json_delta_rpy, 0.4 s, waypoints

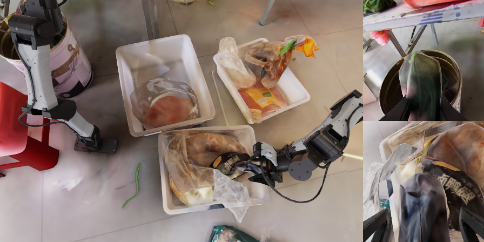R -119 -220 253, -9 72 -68, 94 -17 -30, 78. L 301 532 512, 68 65 -34, 58 -76 -29, 22. Camera -282 28 1020, 39 2 -92, 6 -100 1

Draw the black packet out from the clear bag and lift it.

{"right": {"position": {"x": -0.1, "y": -0.1, "z": 0.0}, "grip": 0.80}, "left": {"position": {"x": 19.2, "y": 38.3, "z": -48.0}, "rotation": {"roll": -7.8, "pitch": 2.3, "yaw": 11.3}, "grip": 0.00}}
